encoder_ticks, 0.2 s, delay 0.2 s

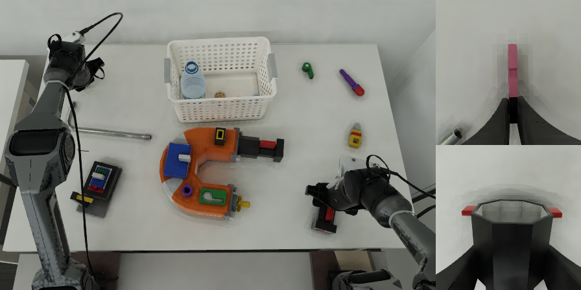R joints 8 78 -30 0 42 23, 191 -272 35, 7 -2 -100, -28 -96 0, 50. L joints 3 136 -113 12 55 -44, 536 369 25, 26 22 -94, 65 -76 0, 5. Camera 2 5 856, 39 -1 -92, -1 -100 1
2135,2937,1709,2045,2522,2306,50,2079,3601,763,2185,2676,1549,5

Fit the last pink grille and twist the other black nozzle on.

2177,2798,1613,2134,2677,2207,36,2045,3427,966,2234,2590,1575,0
